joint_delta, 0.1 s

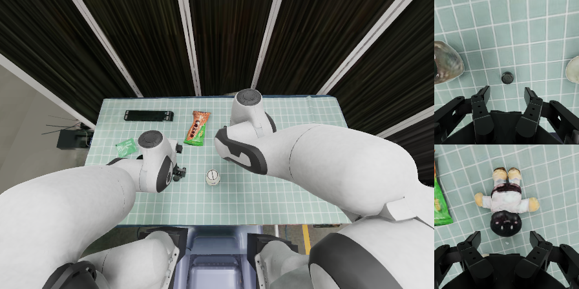R joints 22 7 1 -137 -2 145 -10, 467 -59 138, 2 -1 -100, -19 -98 1, 85. L joints 20 -10 -28 -168 -10 154 -39, 305 219 84, -10 1 -100, -9 -100 0, 60. Camera 142 10 876, 38 3 -93, 7 -100 0

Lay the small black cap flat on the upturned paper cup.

R494519505515515497490500 L498501504498492503514499
